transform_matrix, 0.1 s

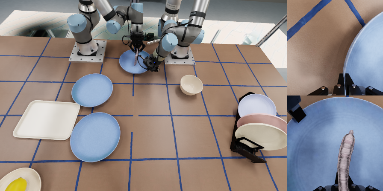R 81 20 50, 39 0 -92, 0 -100 0, 6. L 205 105 37, -24 -27 -93, -62 -70 36, 4. Camera 813 17 707, -50 6 -87, 2 100 6
right matrix: 0.921 0.003 0.390 0.081 0.003 -1.000 0.002 0.020 0.390 -0.001 -0.921 0.050; gripper: 0.006
left matrix: 0.749 -0.616 -0.242 0.205 -0.662 -0.700 -0.267 0.105 -0.005 0.361 -0.933 0.037; gripper: 0.004

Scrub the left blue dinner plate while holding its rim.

right matrix: 0.921 0.004 0.389 0.087 0.003 -1.000 0.001 -0.001 0.389 0.000 -0.921 0.050; gripper: 0.000
left matrix: 0.749 -0.617 -0.242 0.205 -0.662 -0.699 -0.269 0.105 -0.003 0.362 -0.932 0.037; gripper: 0.000
